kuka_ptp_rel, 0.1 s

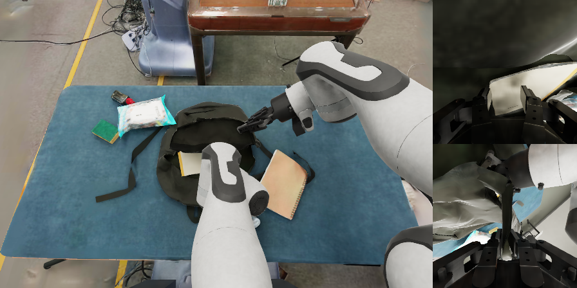R joints -30 21 27 -113 47 105 52, 547 -110 226, -18 82 -55, -76 24 61, 11. L joints 93 -41 -130 -130 47 163 34, 499 -10 32, 58 37 -73, -25 93 28, 40. Camera 215 -40 855, 40 2 -91, 0 -100 -2

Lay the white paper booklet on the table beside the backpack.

R: GRIP(0.0)
L: PTP_REL {A1 1.83, A2 1.25, A3 -1.24, A4 -0.29, A5 -0.76, A6 -0.07, A7 2.38}
